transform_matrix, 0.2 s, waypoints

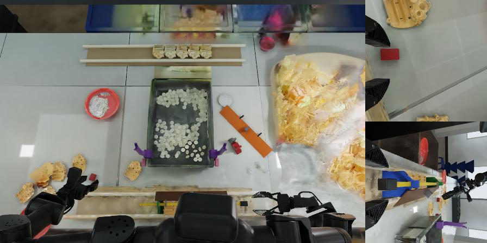R 130 -283 108, -1 97 -26, 100 0 -1, 53. L 247 522 56, 46 -17 -87, -32 -95 1, 53. Camera 74 59 1389, 35 0 -94, 0 -100 0
right matrix: 0.012 1.000 -0.008 0.130 0.256 0.004 0.967 -0.283 0.967 -0.014 -0.256 0.108; gripper: 0.053
left matrix: 0.829 -0.324 0.455 0.247 -0.277 -0.946 -0.168 0.522 0.485 0.013 -0.874 0.056; gripper: 0.053

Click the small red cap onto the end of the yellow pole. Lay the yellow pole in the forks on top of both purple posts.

right matrix: 0.011 1.000 -0.008 0.132 0.254 0.005 0.967 -0.283 0.967 -0.012 -0.254 0.109; gripper: 0.054
left matrix: 0.829 -0.309 0.466 0.249 -0.268 -0.951 -0.154 0.528 0.491 0.003 -0.871 0.056; gripper: 0.054
